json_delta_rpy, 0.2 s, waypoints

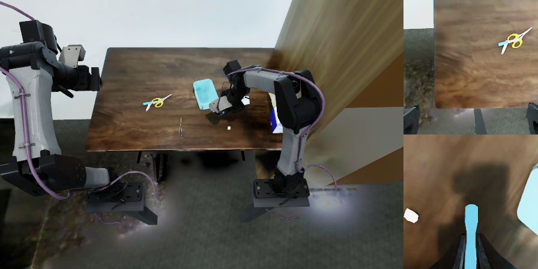R 340 -125 56, 4 25 -97, 86 48 16, 9. L 276 350 321, 48 -2 -88, -1 -100 2, 90. Camera -197 1 867, 46 -2 -89, -3 -100 1

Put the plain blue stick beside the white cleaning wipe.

{"right": {"position": {"x": 0.1, "y": 2.0, "z": -32.0}, "rotation": {"roll": 0.4, "pitch": -0.3, "yaw": 0.7}, "grip": 0.06}, "left": {"position": {"x": -0.1, "y": -0.1, "z": 0.1}}}
